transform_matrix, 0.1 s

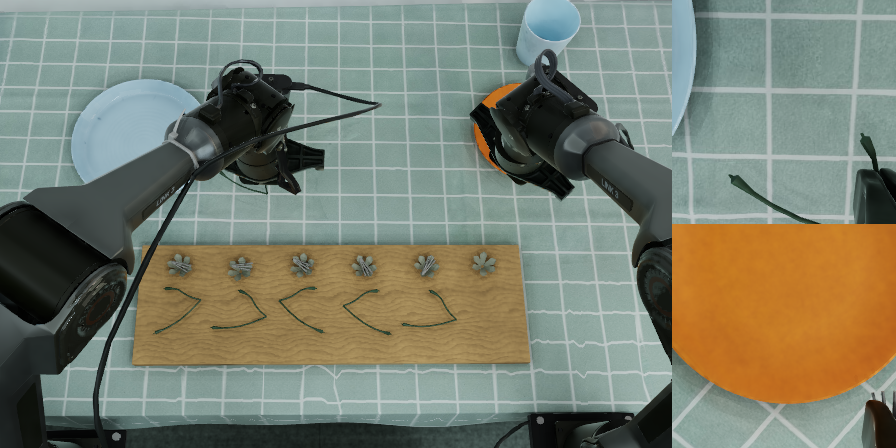R 348 -248 66, 18 -26 -95, -77 -64 3, 5. L 348 70 56, 13 1 -99, -6 -100 -2, 1. Camera -2 10 847, 34 -3 -94, -3 -100 2
right matrix: 0.612 -0.770 0.178 0.348 -0.725 -0.637 -0.263 -0.248 0.316 0.032 -0.948 0.066; gripper: 0.005
left matrix: 0.989 -0.059 0.133 0.348 -0.060 -0.998 0.008 0.070 0.132 -0.016 -0.991 0.056; gripper: 0.001

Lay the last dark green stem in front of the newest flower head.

right matrix: 0.752 -0.608 0.254 0.281 -0.574 -0.794 -0.198 -0.218 0.322 0.003 -0.947 0.073; gripper: 0.000
left matrix: 0.988 -0.062 0.140 0.350 -0.062 -0.998 -0.007 0.067 0.140 -0.002 -0.990 0.068; gripper: 0.000
